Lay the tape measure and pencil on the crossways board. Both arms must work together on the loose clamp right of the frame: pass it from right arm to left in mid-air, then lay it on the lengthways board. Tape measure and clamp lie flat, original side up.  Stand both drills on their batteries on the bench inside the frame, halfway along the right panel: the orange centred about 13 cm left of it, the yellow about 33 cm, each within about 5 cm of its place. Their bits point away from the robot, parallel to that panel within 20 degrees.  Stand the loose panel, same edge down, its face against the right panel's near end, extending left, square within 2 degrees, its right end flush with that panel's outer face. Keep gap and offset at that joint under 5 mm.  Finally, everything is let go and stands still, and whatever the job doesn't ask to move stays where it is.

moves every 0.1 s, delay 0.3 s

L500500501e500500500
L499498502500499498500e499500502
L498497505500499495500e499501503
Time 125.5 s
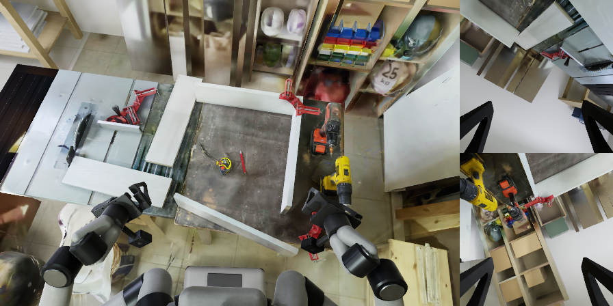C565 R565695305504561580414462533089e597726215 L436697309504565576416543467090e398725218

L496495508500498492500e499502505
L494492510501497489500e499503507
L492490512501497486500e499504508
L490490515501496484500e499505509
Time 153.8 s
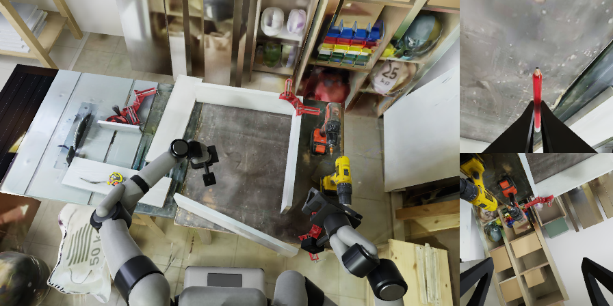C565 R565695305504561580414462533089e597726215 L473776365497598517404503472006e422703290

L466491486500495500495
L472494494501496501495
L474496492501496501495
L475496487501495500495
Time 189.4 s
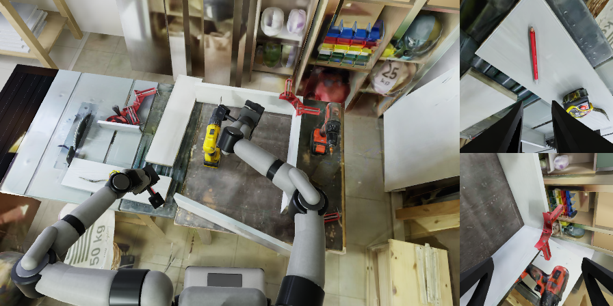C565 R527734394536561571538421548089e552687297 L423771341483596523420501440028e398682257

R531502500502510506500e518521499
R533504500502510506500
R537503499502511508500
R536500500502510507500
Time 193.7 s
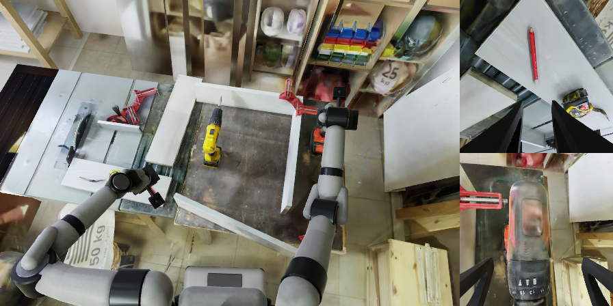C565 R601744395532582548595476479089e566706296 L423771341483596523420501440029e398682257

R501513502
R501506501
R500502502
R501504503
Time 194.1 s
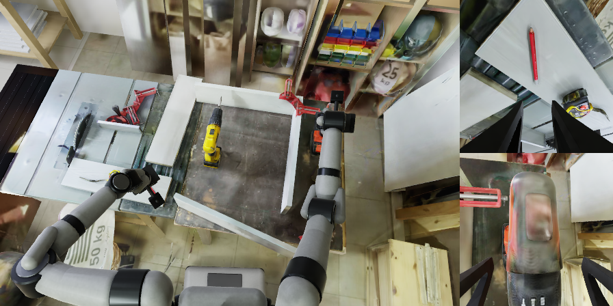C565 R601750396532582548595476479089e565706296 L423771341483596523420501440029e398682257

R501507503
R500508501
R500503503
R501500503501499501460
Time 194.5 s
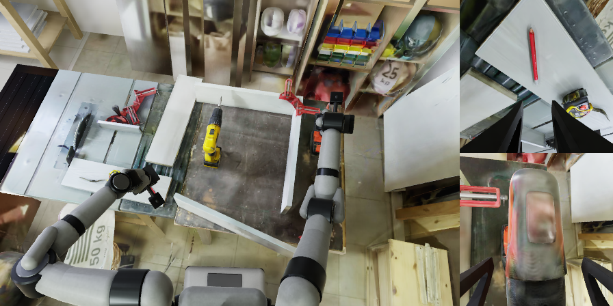C565 R601753396532582548595476479089e564706297 L423771341483596523420501440029e398682257

R500500501500499501460
R501496501501500500460
R501497501501500500460
R501496502501500500460
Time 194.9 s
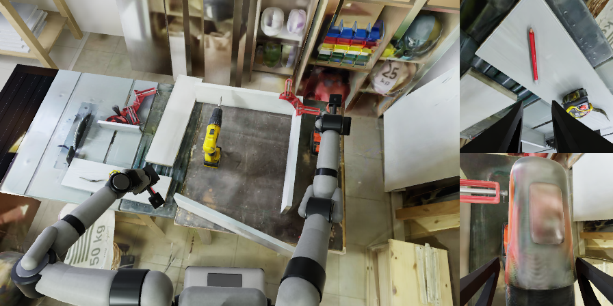C565 R601754397531582548595477480057e564706297 L423771341483596523420501440028e398682257

R500496502501500500460
R501496501
R501497501
R500498501
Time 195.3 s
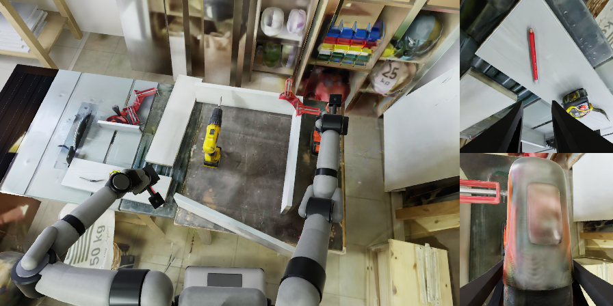C565 R601754397531582548595477479057e564706297 L423771341483596523420501440028e398682257

hold
hold
R499498501
R499499501
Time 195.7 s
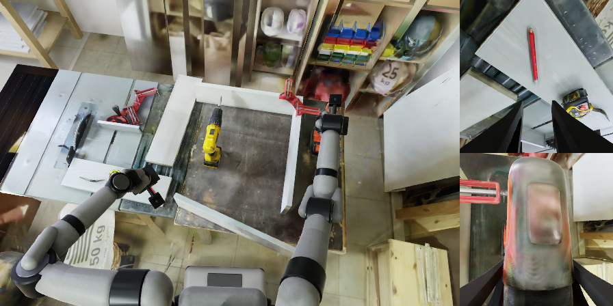C565 R601754397531582548595477479057e565707296 L423771341483596523420501440029e398682257

R499499501
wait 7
R503477493500499500490
R506455486500498500490
R508439487502491498490
R513429492505485496490
R511427492505483497490
R509430490504483498490
R507430491505482497490
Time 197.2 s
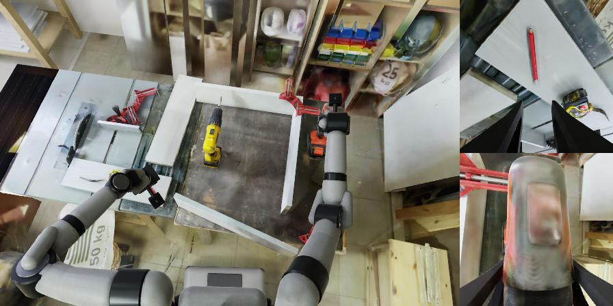C565 R598740391518585550598480498057e576704290 L423771341483596523420501440028e398682257

R506427493506482497490
R501432494507482498490e515450474
R495439495507482498490e511458476
R485453495506482499490
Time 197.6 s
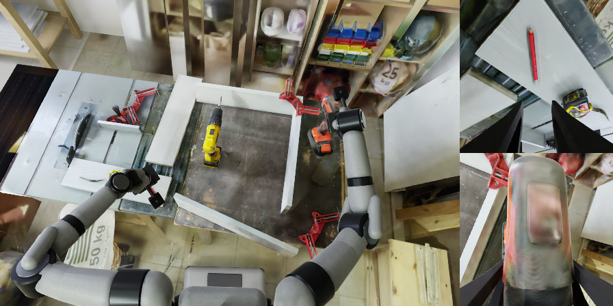C565 R596726386505585552596481522057e585693282 L423771341483596523420501440029e398682257

R478464495505481499490
R474473496505481499490
R473476496504482500490
R474475497505482500490
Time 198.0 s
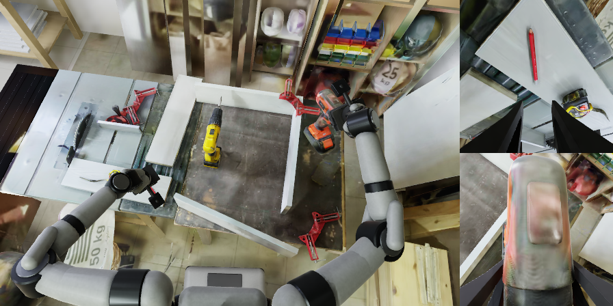C565 R586714383487584553584481550057e590682274 L423771341483596523420501440029e398682257

R473473497505481501490
R473473497505481500490
R473474497505482500490
R473475497505482500490
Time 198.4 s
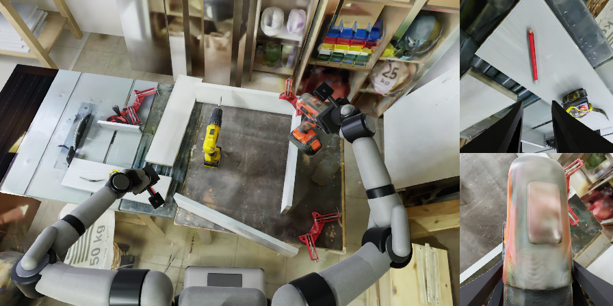C565 R574714380472583548570484570057e591680272 L423771341483596523420501440029e398682257

R472476497505481500490
R472480497505481500490
R471484496505481500490
R470491494504481500490
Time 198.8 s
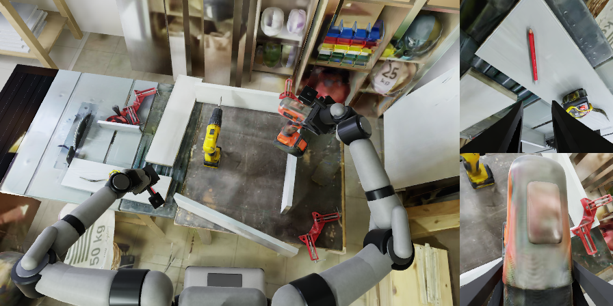C565 R560712377458582538548485586057e591680271 L423771341483596523420501440029e398682257

R469499493504481500490
R482497497503489500490
R484500497503490500490
R482501496505487500490
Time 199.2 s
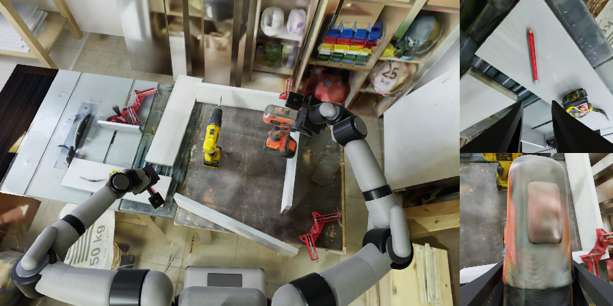C565 R549713373449582527524483596057e591681272 L423771341483596523420501440029e398682257

R483500496504488500490
R484507494503489500490
R483510494504488500490
R482509495504488501490
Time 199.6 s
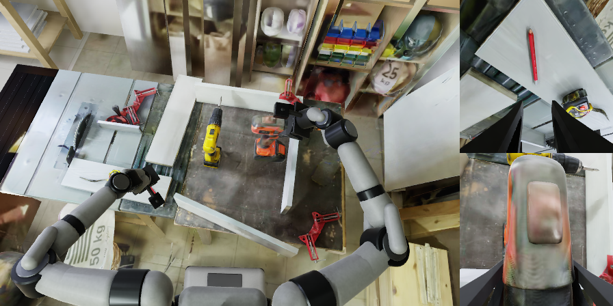C565 R540719369445582517505482598057e591685273 L423771341483596523420501440029e398682257

R482512494504488501490
R481514494504488500490
R480516493504488500490
R479517493504487500490
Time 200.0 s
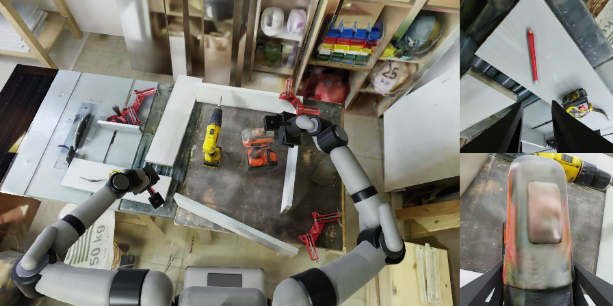C565 R533728365443582509488481597057e591690274 L423771341483596523420501440029e398682257

R479516493504487500490
R479516493503487501490
R481515495503489501490
R486513498503492501490
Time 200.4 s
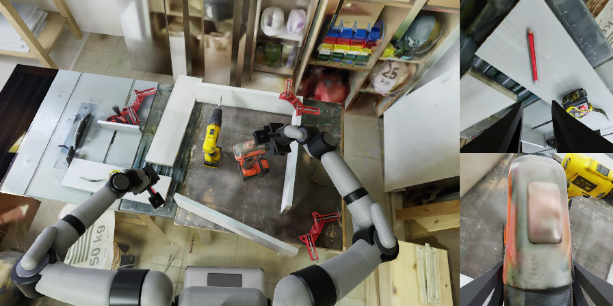C565 R526738360443582501472480594057e590695276 L423771341483596523420501440029e398682257

R491510502503495501490
R496502505503498501490
R498500507e497498503
R499500509503500501490
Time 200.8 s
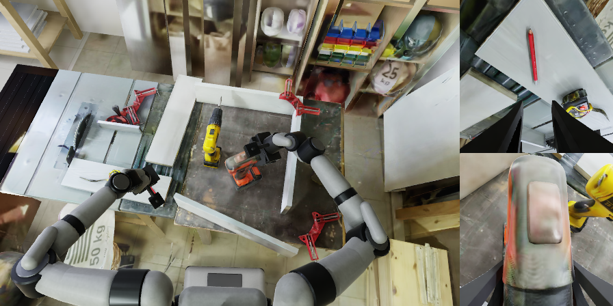C565 R520748356443582493459480589057e589700278 L423771341483596523420501440029e398682257

R500498510503501501490
R500493510503501501490
R499493509503501502490
R499495509503501502490
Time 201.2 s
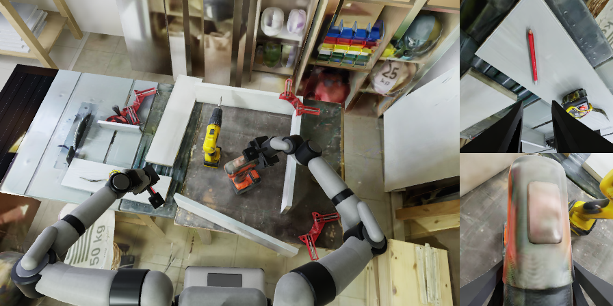C565 R520752356444583492458480589057e588701278 L423771341483596523420501440029e398682257

R500496509503502502490
R500495509503502501490
R500495509503501501490
R500497509503501501490
